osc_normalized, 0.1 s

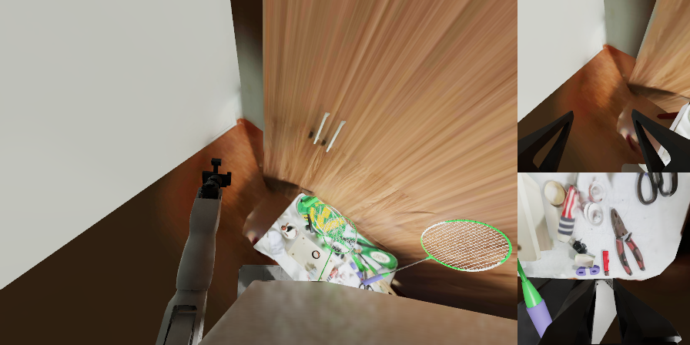R -12 -332 115, 14 -10 -99, -64 -77 -1, 27. L 585 291 470, 76 9 -64, -1 -99 -15, 89. Base. Camera 163 62 1208, 50 3 -86, 1 -100 -3

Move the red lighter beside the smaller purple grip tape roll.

[-0.044, 0.010, 0.035, -0.030, -0.022, 0.000, 0.40, 0.000, 0.000, 0.000, 0.000, 0.000, 0.000, -0.98, 0.000, 0.000, 0.000]
